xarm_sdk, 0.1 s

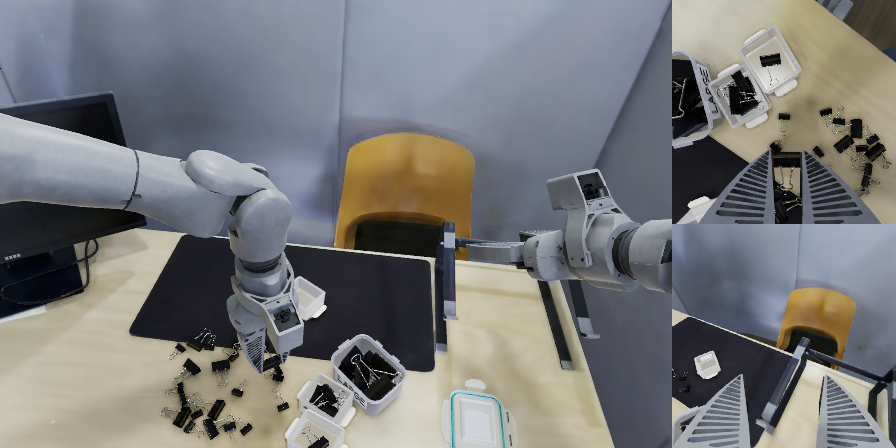R 595 -211 290, 70 32 -64, 42 -91 0, 88. L 474 140 96, 1 0 -100, -57 82 0, 31. Camera 20 12 800, 76 5 -65, 9 -100 3
right.set_servo_cartesian([595.4, -210.6, 289.9, 179.9, -50.1, 24.8])
right.set_gripper_position(623)
left.set_servo_cartesian([473.9, 140.0, 96.3, 180.0, 0.4, -145.4])
left.set_gripper_position(218)

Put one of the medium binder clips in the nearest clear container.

right.set_servo_cartesian([595.2, -210.4, 289.7, 180.0, -50.1, 24.7])
right.set_gripper_position(639)
left.set_servo_cartesian([458.0, 126.2, 97.2, 180.0, 0.3, -154.9])
left.set_gripper_position(142)
